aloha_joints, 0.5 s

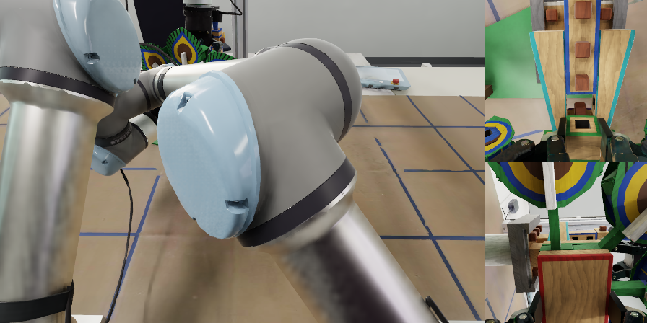R joints 138 -38 57 -21 -197 89, 621 132 220, 90 -43 0, -1 -1 100, 63. L joints -102 -135 -38 -107 91 6, 706 108 247, -17 5 -98, -30 -95 0, 32. Camera -67 -31 587, 74 2 -67, 2 -100 -1
[-1.773, -2.360, -0.656, -1.869, 1.594, 0.101, 0.36, 2.413, -0.663, 0.987, -0.364, -3.440, 1.558, 0.72]

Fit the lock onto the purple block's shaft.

[-1.773, -2.353, -0.682, -1.849, 1.593, 0.093, 0.00, 2.413, -0.663, 0.987, -0.364, -3.440, 1.558, 0.27]
